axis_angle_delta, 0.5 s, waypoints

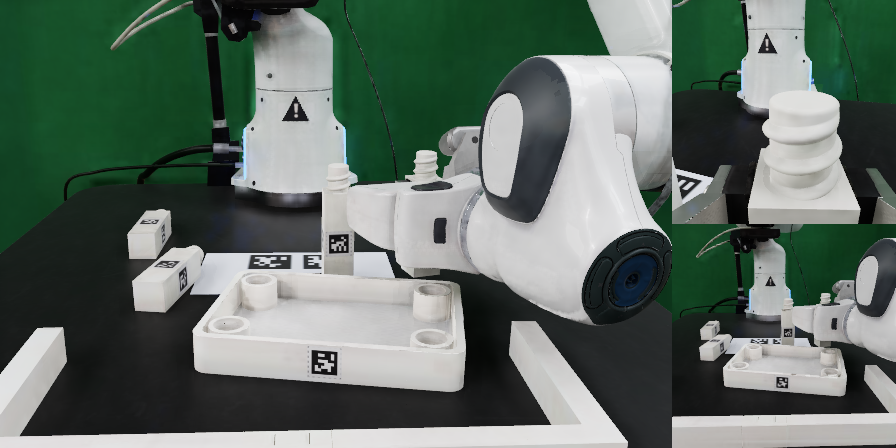R 352 108 100, -97 -22 -2, -22 97 0, 30. Camera 1014 -67 261, -95 12 -28, 12 99 1

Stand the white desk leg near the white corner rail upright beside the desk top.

position: 0.4 0.1 -1.4; rotation: 0.52 -0.85 0.01 0.5; gripper: 5.6
